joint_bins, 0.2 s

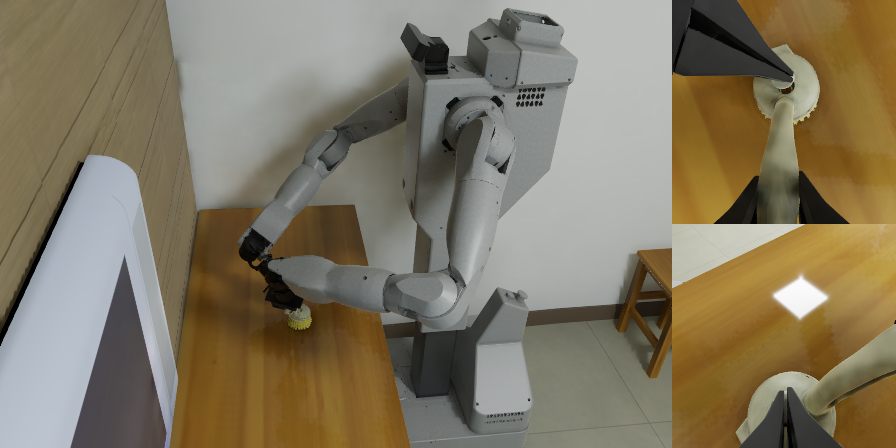R joints -55 -14 87 57 -27 19 78, 482 133 83, -63 56 -54, 67 74 -1, 2. L joints 36 54 -58 -95 -4 5 71, 509 205 122, -11 -40 -91, -92 38 -6, 22. Camera 536 1577 1343, -10 -82 -56, -99 12 0

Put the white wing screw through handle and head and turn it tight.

128 130 128 125 128 130 130 0 128 128 128 128 128 128 128 0
